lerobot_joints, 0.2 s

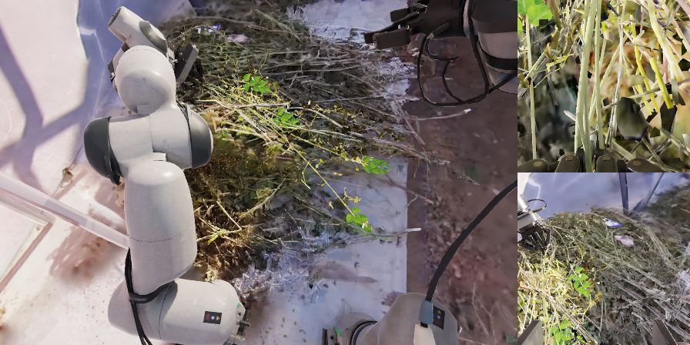R joints 74 -27 -64 -115 28 139 -68, 632 -106 542, 48 70 -53, 82 -57 0, 89. L joints 6 45 30 -71 -50 105 155, 725 435 223, 21 -40 -89, -89 29 -34, 11. Camera 70 -1 923, 41 19 -89, 21 -97 -11
{"right_j1.pos": 73.5, "right_j2.pos": -27.4, "right_j3.pos": -64.2, "right_j4.pos": -114.7, "right_j5.pos": 27.6, "right_j6.pos": 138.9, "right_j7.pos": -67.7, "right_grip.pos": 100, "left_j1.pos": 5.6, "left_j2.pos": 45.1, "left_j3.pos": 29.6, "left_j4.pos": -71.1, "left_j5.pos": -49.6, "left_j6.pos": 105.3, "left_j7.pos": 154.7, "left_grip.pos": 12}

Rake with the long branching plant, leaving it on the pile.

{"right_j1.pos": 73.5, "right_j2.pos": -27.4, "right_j3.pos": -64.2, "right_j4.pos": -114.7, "right_j5.pos": 27.6, "right_j6.pos": 138.9, "right_j7.pos": -67.7, "right_grip.pos": 100, "left_j1.pos": 6.0, "left_j2.pos": 44.4, "left_j3.pos": 29.9, "left_j4.pos": -70.1, "left_j5.pos": -49.3, "left_j6.pos": 103.3, "left_j7.pos": 153.8, "left_grip.pos": 0}
